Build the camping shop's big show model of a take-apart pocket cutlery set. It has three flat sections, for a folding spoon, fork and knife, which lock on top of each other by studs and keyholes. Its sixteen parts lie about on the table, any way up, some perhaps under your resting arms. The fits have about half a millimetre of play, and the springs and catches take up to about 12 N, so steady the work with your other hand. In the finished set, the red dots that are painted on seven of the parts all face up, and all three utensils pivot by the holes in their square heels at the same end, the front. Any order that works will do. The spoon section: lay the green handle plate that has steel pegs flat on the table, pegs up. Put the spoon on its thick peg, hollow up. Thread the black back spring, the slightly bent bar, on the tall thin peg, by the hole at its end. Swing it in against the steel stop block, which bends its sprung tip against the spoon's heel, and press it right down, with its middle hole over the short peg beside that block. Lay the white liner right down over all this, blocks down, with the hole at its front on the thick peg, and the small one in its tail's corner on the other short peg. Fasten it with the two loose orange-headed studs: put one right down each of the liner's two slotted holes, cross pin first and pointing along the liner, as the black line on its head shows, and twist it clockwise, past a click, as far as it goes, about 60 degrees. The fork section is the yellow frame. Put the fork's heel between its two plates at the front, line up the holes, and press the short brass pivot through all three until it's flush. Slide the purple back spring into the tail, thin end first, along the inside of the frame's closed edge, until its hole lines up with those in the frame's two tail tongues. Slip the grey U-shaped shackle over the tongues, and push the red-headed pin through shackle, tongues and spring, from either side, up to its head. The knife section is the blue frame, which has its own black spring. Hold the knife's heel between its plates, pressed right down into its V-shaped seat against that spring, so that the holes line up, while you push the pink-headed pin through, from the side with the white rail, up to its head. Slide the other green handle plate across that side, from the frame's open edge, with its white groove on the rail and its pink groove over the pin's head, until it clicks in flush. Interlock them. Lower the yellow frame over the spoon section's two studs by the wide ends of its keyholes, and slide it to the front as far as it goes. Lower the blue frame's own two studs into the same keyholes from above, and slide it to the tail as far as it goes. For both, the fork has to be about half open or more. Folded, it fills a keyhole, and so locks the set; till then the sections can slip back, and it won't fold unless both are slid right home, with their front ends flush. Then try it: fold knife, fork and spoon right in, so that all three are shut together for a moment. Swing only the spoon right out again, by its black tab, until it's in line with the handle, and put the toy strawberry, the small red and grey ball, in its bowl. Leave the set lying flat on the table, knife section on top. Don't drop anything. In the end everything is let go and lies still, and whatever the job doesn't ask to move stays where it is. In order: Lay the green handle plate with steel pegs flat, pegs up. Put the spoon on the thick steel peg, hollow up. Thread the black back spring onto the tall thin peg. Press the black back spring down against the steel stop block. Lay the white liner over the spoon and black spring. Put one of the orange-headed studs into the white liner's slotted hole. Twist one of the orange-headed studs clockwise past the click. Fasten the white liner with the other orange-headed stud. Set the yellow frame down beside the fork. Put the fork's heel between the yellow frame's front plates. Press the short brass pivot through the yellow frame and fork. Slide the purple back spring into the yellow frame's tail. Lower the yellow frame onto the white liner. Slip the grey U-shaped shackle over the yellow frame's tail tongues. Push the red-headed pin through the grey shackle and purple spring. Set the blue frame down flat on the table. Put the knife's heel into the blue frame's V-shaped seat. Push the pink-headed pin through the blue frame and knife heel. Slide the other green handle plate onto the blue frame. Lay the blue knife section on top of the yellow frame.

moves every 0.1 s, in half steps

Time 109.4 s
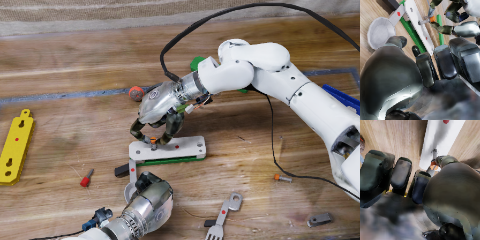C555 R483704375491597476594500466009e575639325 L482707348476547585592483535017e392620271

R498508500
R498506498
R500506498
R502506500
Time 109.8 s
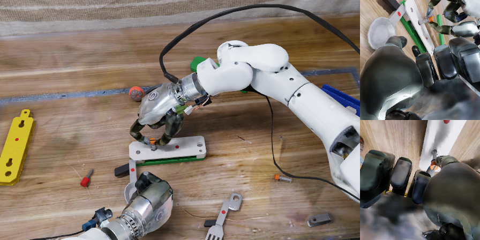C555 R483705375491597476594500466009e575640325 L482707348476547585592483535017e392620271

R502508498
R502510498
R502510498
R502510498
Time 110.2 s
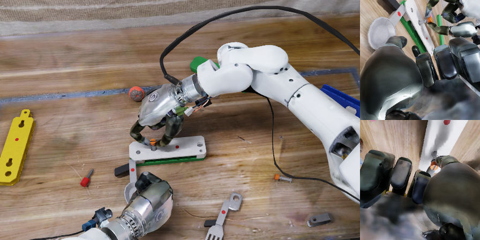C555 R483706375491597476594500466009e575640325 L482707348476547585592483535017e392620271

R502506498
R502504498
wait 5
R502508500
R500514500
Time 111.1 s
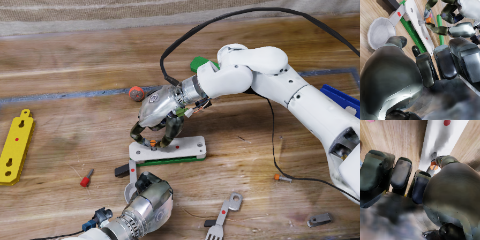C555 R483707375491597476594500466009e574640325 L482707348476547585592483535017e392620271

R500520500
R500520500
R500512500
R500512500
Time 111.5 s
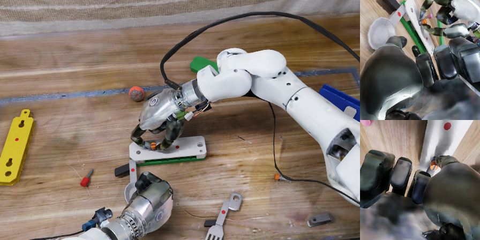C555 R483710375491597476594500466009e573641325 L482707348476547585592483535017e392620271

R500514500
R500512500
R500506500
hold
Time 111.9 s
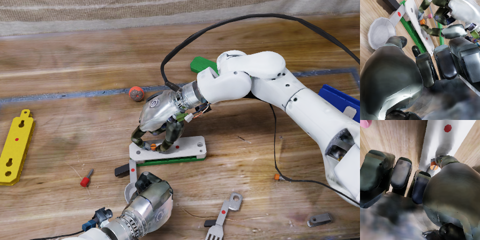C555 R483711375491597476594500466009e574641324 L482707348476547585592483535017e392620271

hold
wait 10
R500504500500514502494
R500504500500528502494
R503504496498536500494
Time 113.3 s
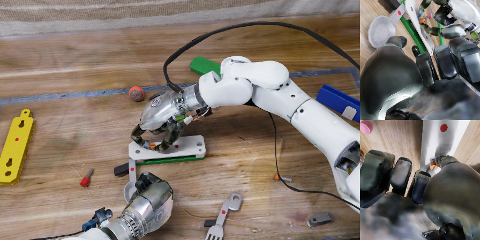C555 R482711375487596477589501454008e579646320 L482707348476547585592483535017e392620271

R501504494500536498494
R501504494500536500494
R503504494500536500494
R505504495500536500494
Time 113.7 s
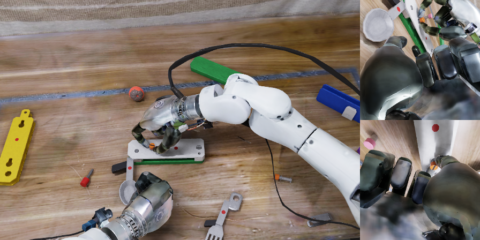C555 R482711375481596481574502433008e587655310 L482707348476547585592483535017e392620271

R506504497498536500494
R506504497498536498494
R506504497498536498494
R505504495498536500494
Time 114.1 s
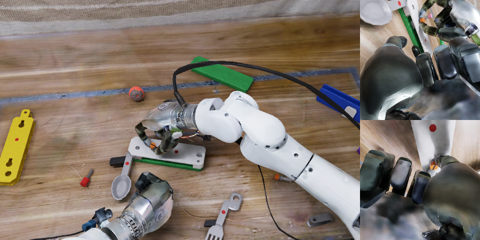C555 R482711376478597487555501416008e588662303 L482707348476547585592483535017e392620271

R505504495498536500494
R503504494498536500494
R501504494498536500494
R499504492498534502494
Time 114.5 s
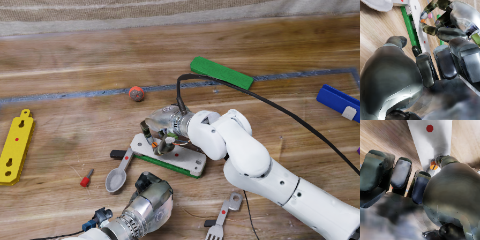C555 R483711377476597493534501406008e585667297 L482707348476547585592483535017e392620271

R499506492498534502494
R499506492498534502494
R497506492496534501494
R497506492496520499494
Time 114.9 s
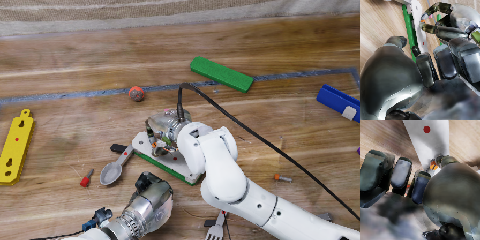C555 R483711377474597499509502400008e577671293 L482707348476547585592483535017e392620271

R497506492498506500494
R501506494
R501506494
R501504496
R501504496
R501504496
R501504496
R501504496
R501504496
R501504496
R501504496
R501504496
R501504496498500500516
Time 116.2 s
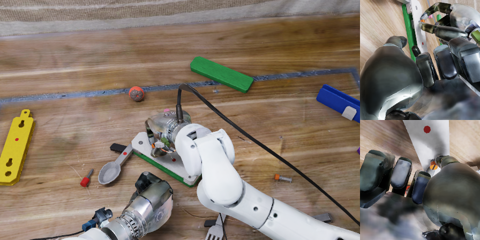C555 R482711376474596500507501400008e576672293 L482707348476547585592483535017e392620271

R501504496498500500516
R501504496498500500511
R499508492
R499508492
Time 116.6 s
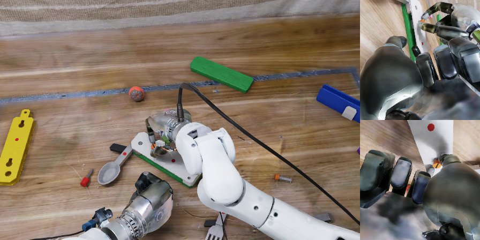C555 R483711377473596500507502400018e576671293 L482707348476547585592483535017e392620271

R499508492
R499508492
R503474492
R507438493
R505442507
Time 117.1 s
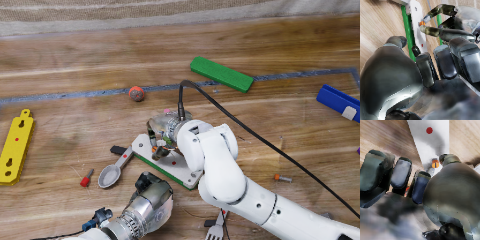C555 R484709373475597495508497400018e577671294 L482707348476547585592483535017e392620271

R498458518508500503500
R502484514
R502486514
R502484514506502501500
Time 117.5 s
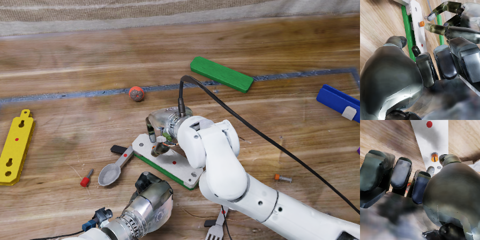C555 R484705374474597496508498400018e577670295 L482707348476547585592483535017e392620271

R500484514
R500486514
R498486512
R498486512
R498486512
R500486512
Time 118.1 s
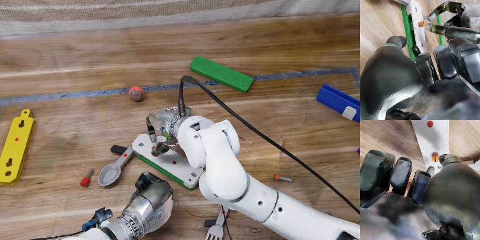C555 R484705374474597496508498400018e577670295 L482707348476547585592483535017e392620271

R500486512
R499488510
R499488510
R499488510
R499490510
R499490510
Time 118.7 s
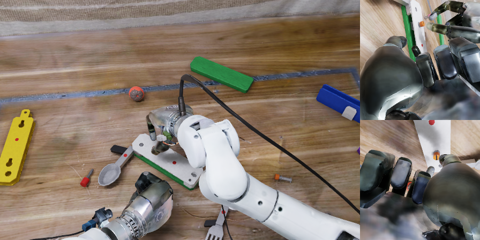C555 R484704375474597497508499400018e577670296 L482707348476547585592483535017e392620271

R499492506
R499492506
R499492506
R499492506
R499494506
R499494504
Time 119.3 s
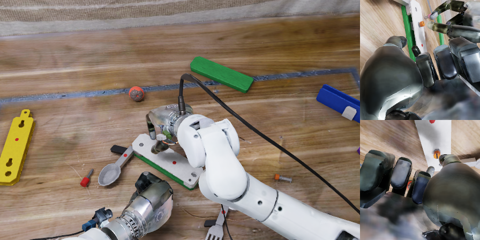C555 R484704375474597498508500400018e578670296 L482707348476547585592483535017e392620271

R500496502
R500496502
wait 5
R530504504501492490489 L502498514489494494500
R560508506502484482489 L502498529477486489500
R555506509504488484500 L508484531487490490500
